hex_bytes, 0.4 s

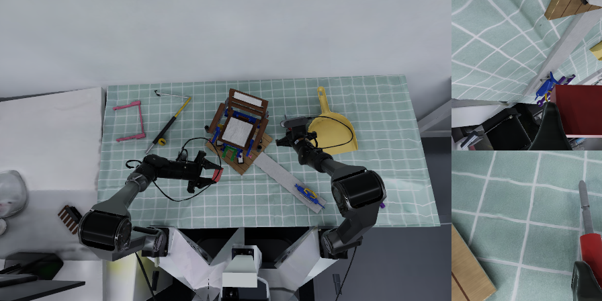R 182 1017 390, -12 75 65, 98 -2 20, 13. L -97 932 211, 79 61 4, 34 -50 79, 45. Camera 1062, -6 95 30, 100 6 0

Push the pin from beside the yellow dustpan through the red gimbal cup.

8948225EB8138797C6FFF85989489A80C80F7F4FFF
